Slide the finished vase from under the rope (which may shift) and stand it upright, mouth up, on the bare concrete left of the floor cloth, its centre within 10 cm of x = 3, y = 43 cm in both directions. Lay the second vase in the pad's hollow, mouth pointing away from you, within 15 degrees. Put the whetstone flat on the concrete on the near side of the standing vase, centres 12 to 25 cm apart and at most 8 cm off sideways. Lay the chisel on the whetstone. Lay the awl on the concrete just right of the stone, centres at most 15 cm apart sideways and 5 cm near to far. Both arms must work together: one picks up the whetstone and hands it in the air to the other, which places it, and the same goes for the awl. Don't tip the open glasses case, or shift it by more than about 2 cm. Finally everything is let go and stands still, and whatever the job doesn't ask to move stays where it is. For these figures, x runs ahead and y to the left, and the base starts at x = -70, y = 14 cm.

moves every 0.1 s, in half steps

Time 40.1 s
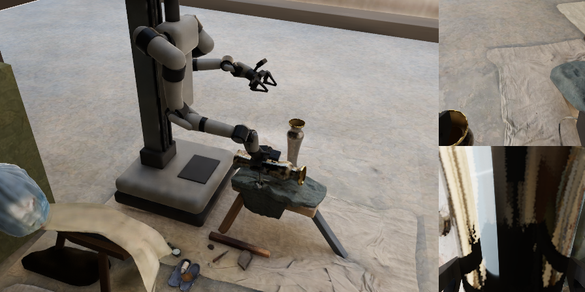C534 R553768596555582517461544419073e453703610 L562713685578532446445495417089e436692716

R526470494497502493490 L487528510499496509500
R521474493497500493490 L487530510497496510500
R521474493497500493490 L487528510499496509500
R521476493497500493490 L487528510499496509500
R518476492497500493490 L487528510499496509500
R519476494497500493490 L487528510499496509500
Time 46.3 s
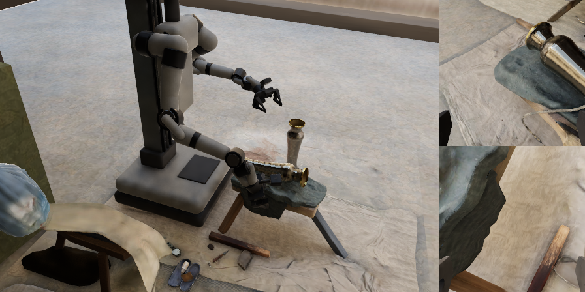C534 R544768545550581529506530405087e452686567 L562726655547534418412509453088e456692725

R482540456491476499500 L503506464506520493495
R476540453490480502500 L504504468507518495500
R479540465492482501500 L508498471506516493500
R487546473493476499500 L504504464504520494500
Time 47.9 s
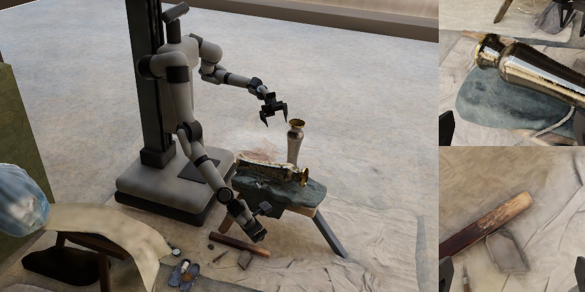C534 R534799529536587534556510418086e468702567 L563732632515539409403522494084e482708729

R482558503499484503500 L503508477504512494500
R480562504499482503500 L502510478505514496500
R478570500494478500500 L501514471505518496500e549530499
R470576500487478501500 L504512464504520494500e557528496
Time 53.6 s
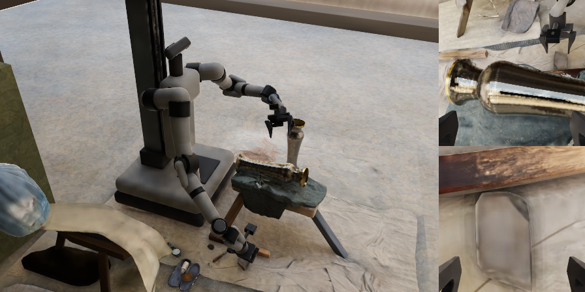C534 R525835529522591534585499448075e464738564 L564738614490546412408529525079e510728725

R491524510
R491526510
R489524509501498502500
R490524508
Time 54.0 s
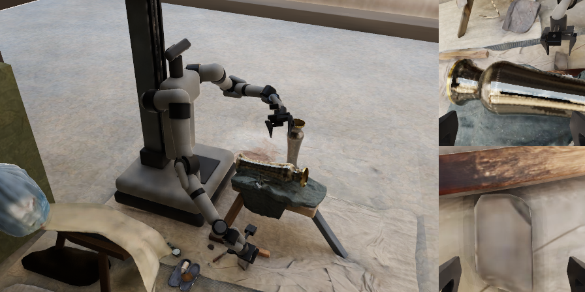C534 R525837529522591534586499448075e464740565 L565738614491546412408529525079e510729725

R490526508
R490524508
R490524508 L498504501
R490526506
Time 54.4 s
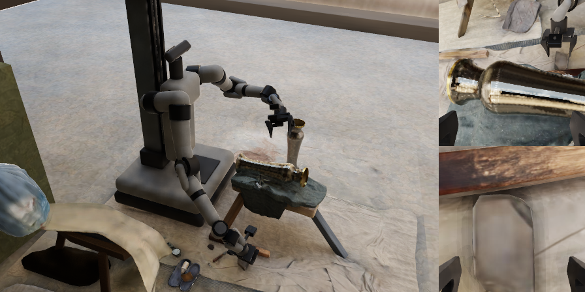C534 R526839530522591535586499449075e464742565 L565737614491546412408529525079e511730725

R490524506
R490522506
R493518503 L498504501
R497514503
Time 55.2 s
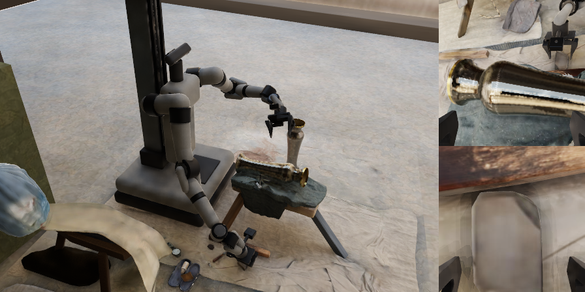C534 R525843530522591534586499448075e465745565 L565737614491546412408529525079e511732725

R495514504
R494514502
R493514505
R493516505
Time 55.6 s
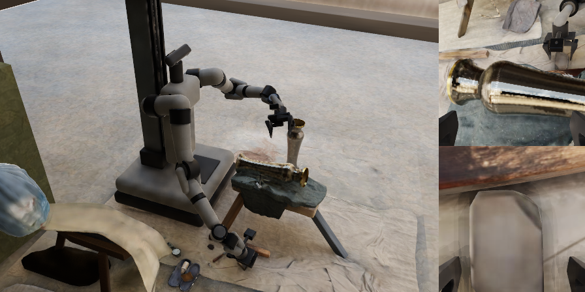C534 R525844530522591534586499448075e465746565 L565738614491546412408529525079e512733725

R495514504
R494514502
R495514504
R495512504501498502491
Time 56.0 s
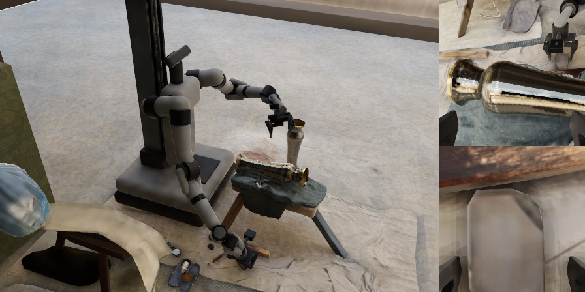C534 R525845530522591534586499448075e465747565 L565737614491546412408529525079e512733725

R493508505501498502491
R494506502502498499460
R494506502502500499460
R493508503501500502460
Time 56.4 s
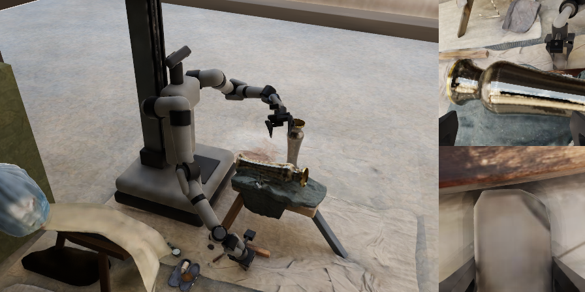C534 R525845530522591535586498449049e465748565 L565738614491546412408529525079e512734725

R493508503501500502460
R493506503501500502460
R500500500500500500460
R500500500
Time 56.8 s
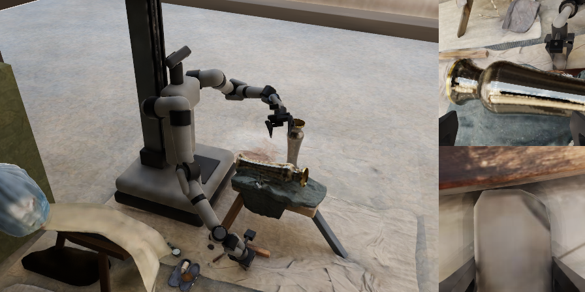C534 R525845530522591535586499450049e465748565 L565738614490546412408529525079e512734725

R497502503
R497502503
R496504502
R498504501e494510507
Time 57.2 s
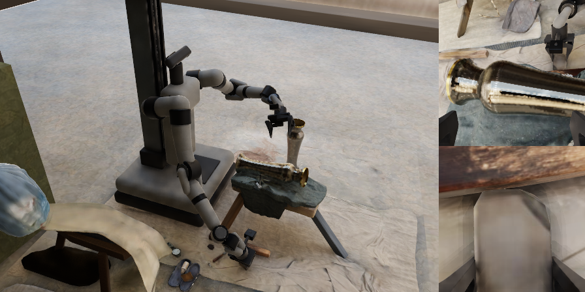C534 R526845531522591536586499450049e466747565 L565738614490546412408529525079e512734725

R498504501e492514507
R495504498e499510509
R493504494e506506508
R493502494e506504508
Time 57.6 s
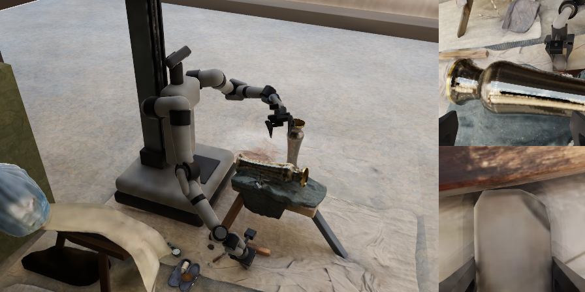C534 R526845532522591536587499450049e465747564 L565738614490546412408529525079e512734725

R496502495e506504508
R496504495e506506510
R495504498e506506510
R497502497e506506510
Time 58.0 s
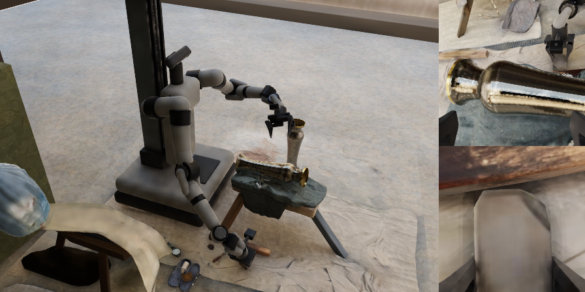C534 R526845531522591536587499450049e463748564 L565738614490546412408529525079e512734725

R496490480488498496490
R498486494487494495490
R484482504484488492490
R475470502483492496490
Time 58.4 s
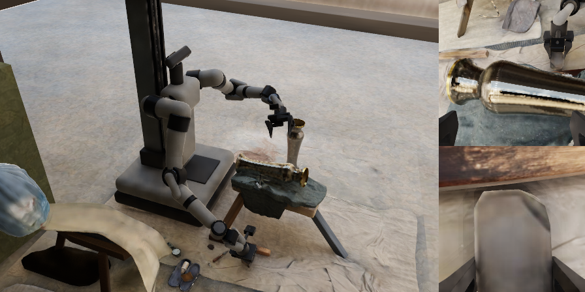C534 R528841530526592529588489454049e451754564 L565738614491546412408529525079e512734725

R480446499485492495490e411506484
R486460497493494499490e447492483 Le505484507
R493454492 Le506482508
R494442496
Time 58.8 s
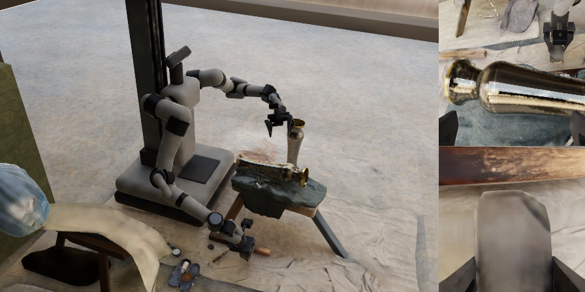C534 R525830531527593524590485459049e438754562 L564737614490547412408529526079e513731726

R497428497 L502504499
R497428499 L502504499
R497428503503502501490 L501504497
R499430507 L501504497
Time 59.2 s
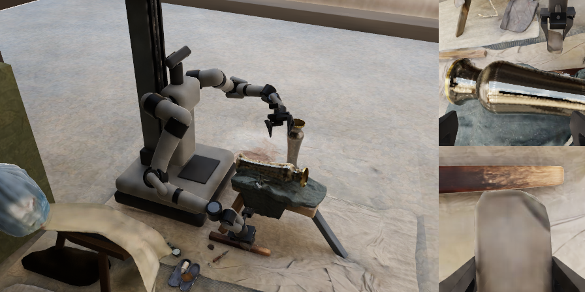C534 R526814531528593525589484458049e432753560 L564737614490547412408529526079e513731727

R496460502 L501504497e504486505
R499460507503500501490e486478477 L501504497e505482507
R498446512506500504490e482470473 L506504500
R501430513 L507502501
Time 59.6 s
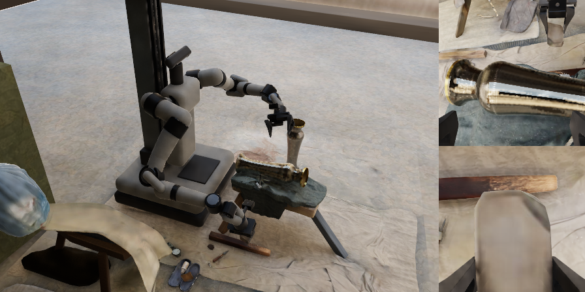C534 R526805533527592527589487457049e429749557 L564737614490547412408529526079e513729727

R504450505 L502504499
R502454504502502499490 L502504499
R500444511e489464472 L504504498
R503428514503500501490e489450463 L504504498e504486505
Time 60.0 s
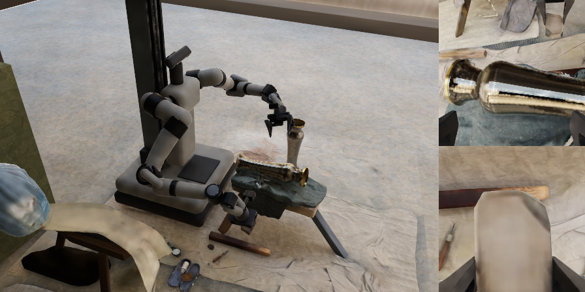C534 R526795534527592529589488456049e427746555 L564737614490547412408529526079e513729727

R503452503 L504504498e504484505
R504452505500500500490 L504502500
R503440507503502503490 L504502500
R504428516505500502490e495444467 L504504498
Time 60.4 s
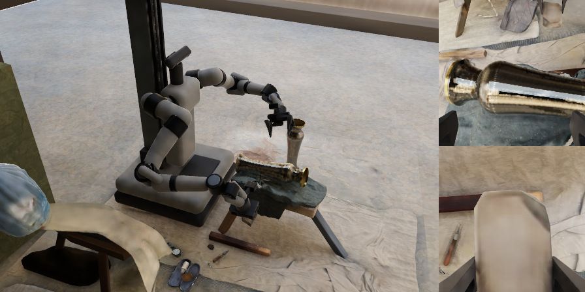C534 R527782536526592531589490456049e427739551 L564737614490547412408529526079e514726728

R505450507e495442467 L504504498
R505452502 L504504498
R505446513501500502490 L502504499e503486503
R507430521504498500490 L502504499e504482505
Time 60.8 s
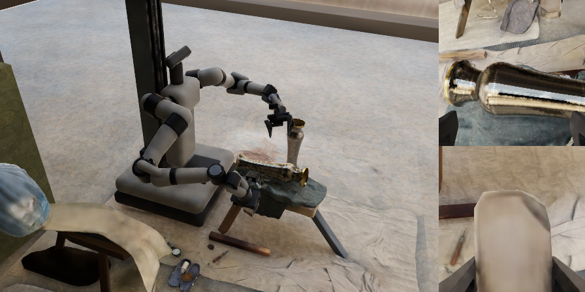C534 R528772538526591532589490456049e427731546 L564737614490546412408529526079e514725728

R507448506e500446478 L504502500
R509452511e499438477 L504500500
R510450520500500500490
R516434528
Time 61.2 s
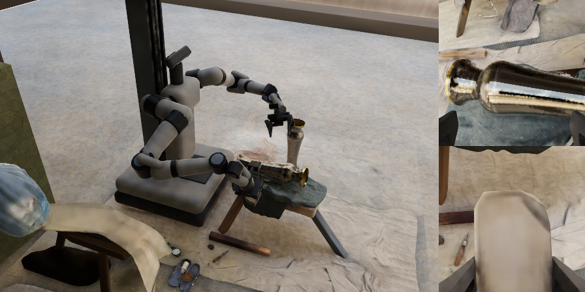C534 R530760542527591533589490456049e428722543 L564737614490547412408529526079e514724729

R520436539501498497490e514448486
R523442545501496497490e515444485 Le503486503
R527448545498496494490 Le503484503
R532456547497496493490 L503502501
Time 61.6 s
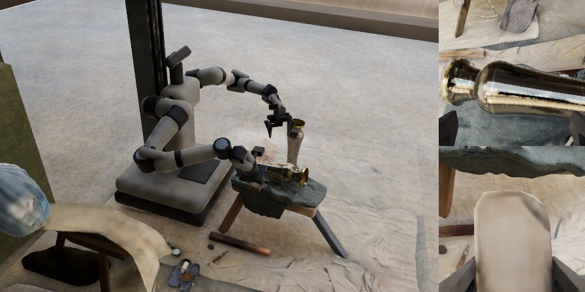C534 R535750550527590534590489459049e431714541 L564738614490546412408529526079e514722729

R536466557497494493490e529478497 L504498500
R540472559496494491490e532478498
R542474556494496490490
R545480557493496488490
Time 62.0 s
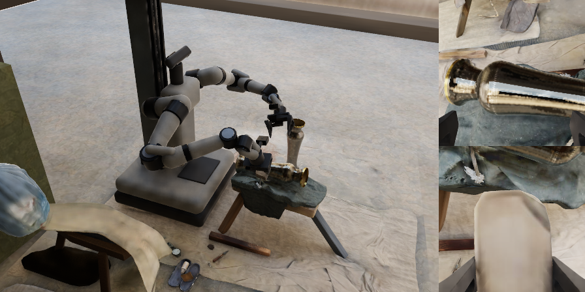C534 R542746562530590533591484463049e437712540 L564737614490546412408529526079e515721729

R543488567496494491490 Le504486500
R527492541500496494490 Le505482502
R529494540499496492490e525496503
R537500548496496491490e535498505
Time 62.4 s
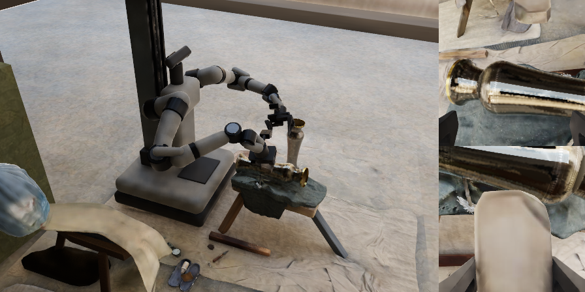C534 R547745572532589534592479467049e444714541 L564737614490546412408529526079e515719730

R540502561496494491490
R531496533497498493490
R527500528498500494490
R529506529496500495490
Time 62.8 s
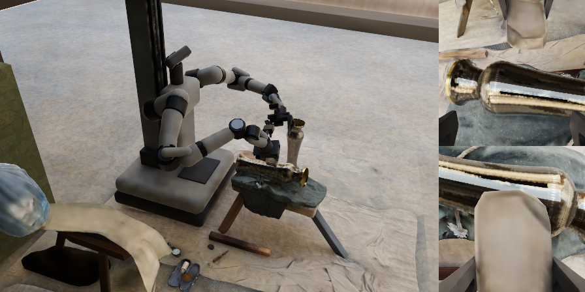C534 R553746581534588533592475471049e450715543 L564737614490546412408529526079e515719730

R527504541498498494490 Le503486501
R525500529498500494490 Le503484501
R522500517498500494490e519492505
R515502509e512488502
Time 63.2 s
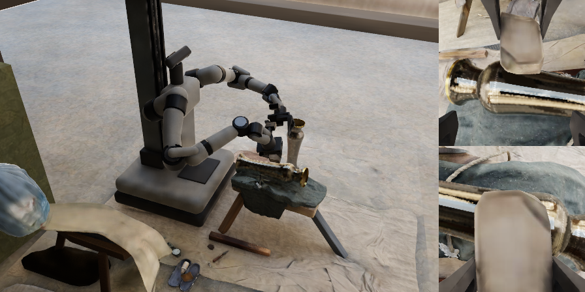C534 R557746587536587532592472472049e455716545 L564737614490546412408529526079e515717730

R510500509
R512502513
R511506515499500498490
R512504508
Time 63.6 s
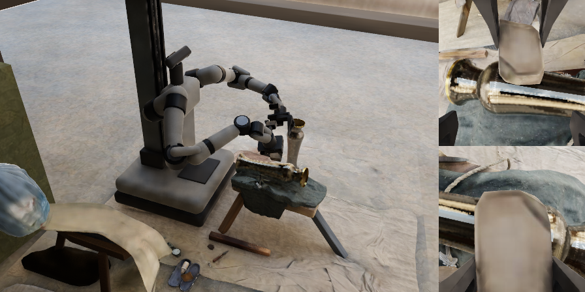C534 R558746590536587533592472474049e457716546 L564737614490546412408529526079e515717730

R512502508498500496490 Le503486501
R514502507 Le503484501
R509504505
R506502500
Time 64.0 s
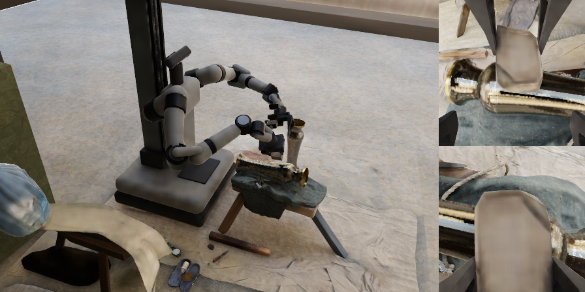C534 R559746592537587534592471474049e458716546 L564737614490546412408529526079e516715730

R505502496e499490498
R505502496e499490498
R500502496
R501502497
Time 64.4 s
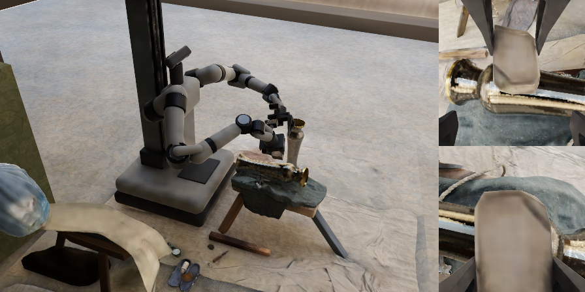C534 R560746592538587533592470474049e459715546 L564737614490546412408529526079e516715730

R501504497
R501504497
R501504497
R501504497
R501504497
R501504497
R501504497
R501504497
R499504498
hold
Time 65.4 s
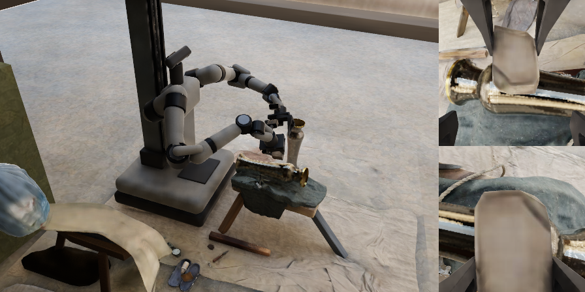C534 R560746592538586533592470474050e459715546 L564737614490546412408529526079e516716730

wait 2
L496508484499498503500
L493516466497498503500
L488520455495498504500
L491516458494496502500
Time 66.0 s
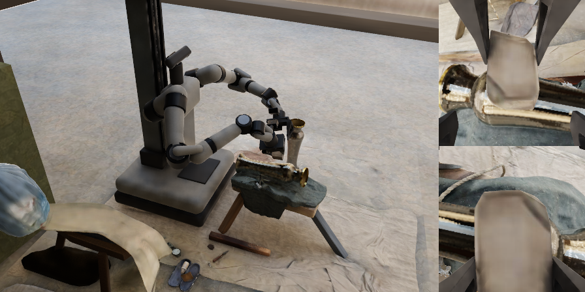C534 R560746592538586533592470474050e459715546 L563741608490544411407527524079e517720727

L494510464
L495510472496498502500
L496506476
L498506486e505502491
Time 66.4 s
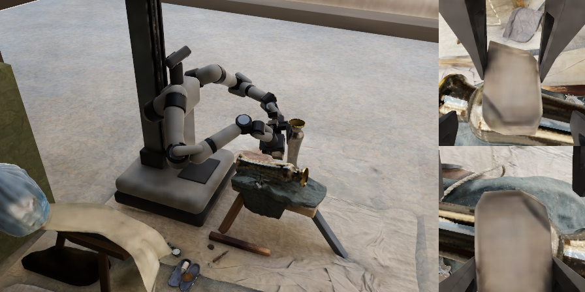C534 R560746592538586533592470474050e459715546 L561742603491542410406527522079e518724724

L499506487e506498493
L502502488
Re499490498 L500502485
Re499488498 L498506484
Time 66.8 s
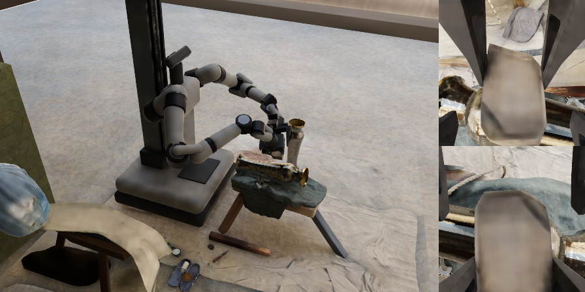C534 R560746593538586533592470474050e459714546 L561743601491542410406527522079e519724722

L498506486
R503500497 L500504489
L500502494500498500460
L501502497500498500460
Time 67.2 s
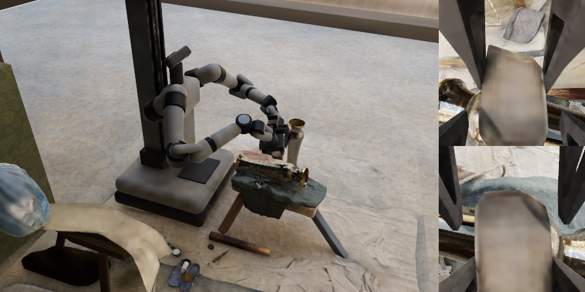C534 R560746592538587533592470474050e459713546 L561744600492542410406527521065e519725721

L499500498500500500460
L497502499500500500460
L497500499500500500460
L499502498500500500460
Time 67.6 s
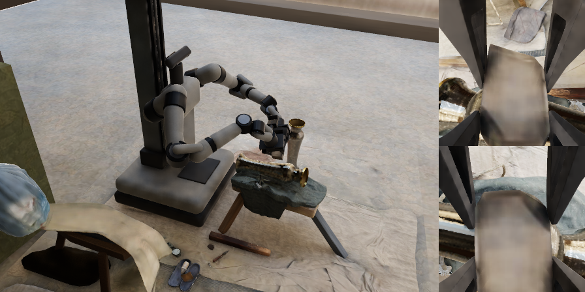C534 R560746592538587533592470474050e459713546 L562744600492542410406527521048e519725721

hold
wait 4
R501502497500500500523
R501502497500500500523
R500502500500500500520
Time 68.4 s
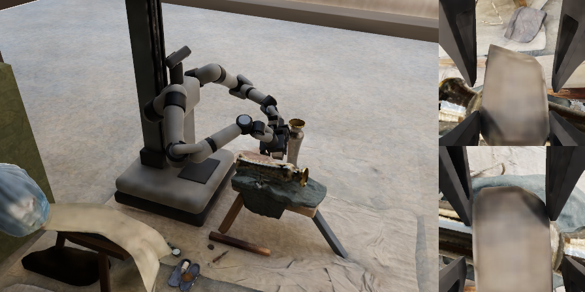C534 R560746592538587533592470474067e459713546 L562744600492542410406527521048e519725721

R498500505
R500498504
R500498504
R500498504
R490484497 L509500522
R484468492 L518498544
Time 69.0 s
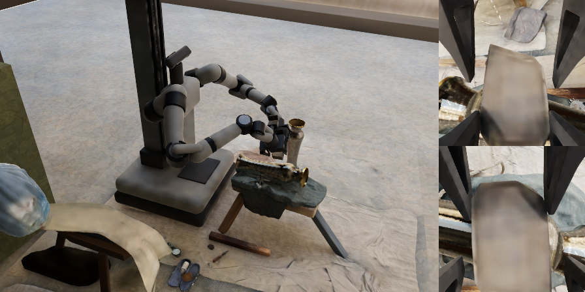C534 R560745590538586533591470473071e458712546 L563744601492542409406527520048e519724722

R477462475498502501500 L529504566
R471464471500504504500 L527510571
R468472464500506506500 L525516572501498502490
R476484478500502504500 L520516548
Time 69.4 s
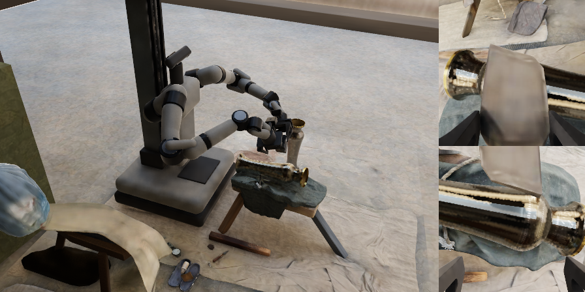C534 R557737584539587530590469470071e453708543 L568745614493542409406527520048e515720729

R479510476499504509500e482478494 L517526543502494504490
R479528465501508513500e482482494 L517534547499492503490
R480534452498512512500 L522544560501490502490
R490524461499510507500 L520534544501492502490
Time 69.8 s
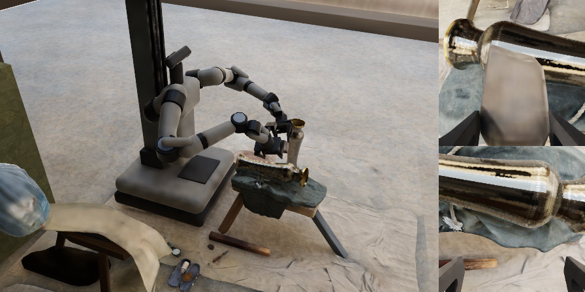C534 R553741577535589528591475466071e450704542 L570753623496542410404525516048e512719733

R491528467501510508500 L520536537501492502490
R490536459501512508500 L519540542499490503490
R486546450500514511500 L522550547499488503490
R489534463499510509500 L518542538499488503490
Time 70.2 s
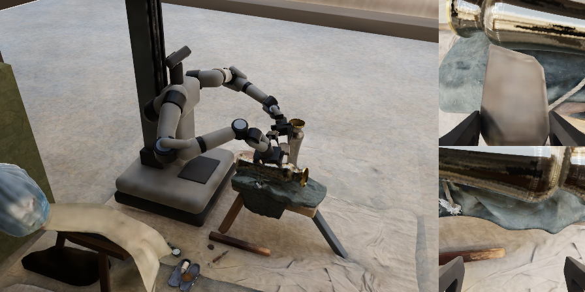C534 R552747569533591526589480459071e448705542 L574762631501542409403523510048e509719735

R490530465499510509500 L513538538499488503490
R488538460499512509500 L511538543498488501490
R486548450498514512500 L518548553499486503490
R487540464497510510500 L513540542500490504490
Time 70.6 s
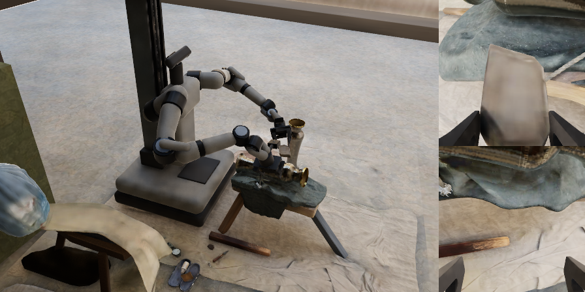C534 R551753561530593522586483453071e448706542 L576771639507542409402520502048e507720737

R486536467499510509500 L506536541499488503490
R483540464500512511500 L505532548498486501490
R480550452499514513500 L503542559499484503490
R484540466499510509500 L501534545500488504490
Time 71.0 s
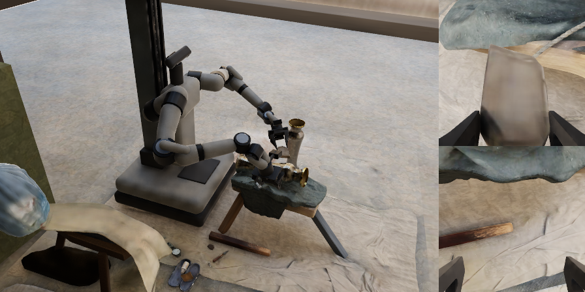C534 R549760553527594519583487446071e447707542 L575778648513541410402518494048e505719739

R480540473501508508500 L497532546500486504490
R477544470499508509500 L496530554499484503490
R473552459498512512500 L489540563500482504490
R480540473499508507500 L490534545500486504490
